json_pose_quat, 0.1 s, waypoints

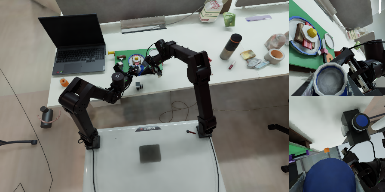R 386 4 102, -22 85 -49, -94 -4 34, 70. L 384 42 120, 82 -54 -21, -12 -52 85, 46. Camera -198 31 886, 46 -3 -89, -10 -100 -2
{"right": {"position": [0.386, 0.004, 0.102], "rotation": [0.225, -0.564, 0.653, 0.452], "gripper": 0.070}, "left": {"position": [0.384, 0.042, 0.120], "rotation": [0.457, 0.756, 0.180, 0.432], "gripper": 0.046}}

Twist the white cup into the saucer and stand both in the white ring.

{"right": {"rotation": [0.228, -0.562, 0.653, 0.454], "gripper": 0.028}, "left": {"position": [0.384, 0.043, 0.120], "rotation": [0.458, 0.756, 0.185, 0.430], "gripper": 0.001}}
